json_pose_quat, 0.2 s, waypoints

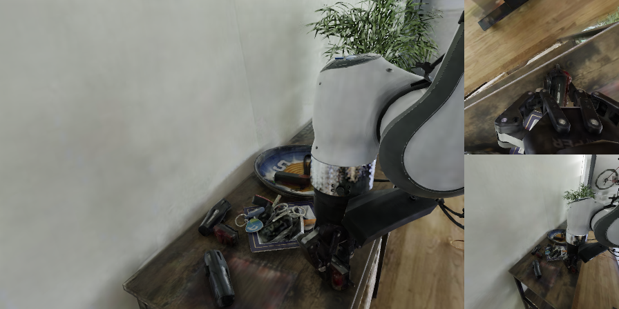R 476 32 21, -2 2 -100, 50 86 1, 38. Camera 379 434 431, 53 -73 -42, -83 -56 -7
{"arm": {"position": [0.476, 0.032, 0.021], "rotation": [0.009, -0.261, -0.965, -0.005], "gripper": 0.038}}

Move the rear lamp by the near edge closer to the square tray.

{"arm": {"position": [0.478, 0.026, 0.019], "rotation": [0.003, -0.257, -0.967, -0.001], "gripper": 0.055}}
